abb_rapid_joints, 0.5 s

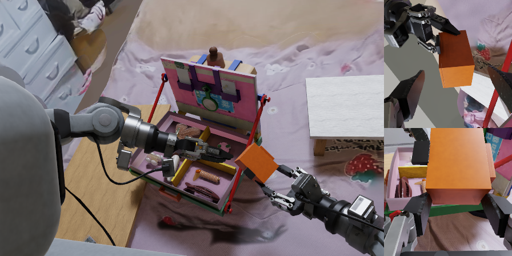R joints -105 31 45 120 42 9 -32, 381 -161 231, 60 77 -21, 80 -59 11, 56. L joints 139 40 -89 -112 41 -25 -13, 389 -72 285, 3 -91 -42, 41 39 -82, 70. Camera 1 -193 860, 61 29 -74, 19 -96 -22
T_ROB_R: MoveAbsJ [-104.7,30.9,45.2,119.7,42.5,9.0,-32.0], vmax, fine, tool0;
T_ROB_R: g_MoveTo 55.9;
T_ROB_L: MoveAbsJ [139.3,40.1,-88.8,-111.7,41.2,-24.6,-12.8], vmax, fine, tool0;
T_ROB_L: g_MoveTo 69.9;

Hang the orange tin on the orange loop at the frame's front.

T_ROB_R: MoveAbsJ [-104.1,31.1,43.7,120.1,42.0,9.7,-31.8], vmax, fine, tool0;
T_ROB_R: g_MoveTo 15.4;
T_ROB_L: MoveAbsJ [138.7,40.4,-88.0,-111.7,41.1,-24.3,-13.2], vmax, fine, tool0;
T_ROB_L: g_MoveTo 70.2;
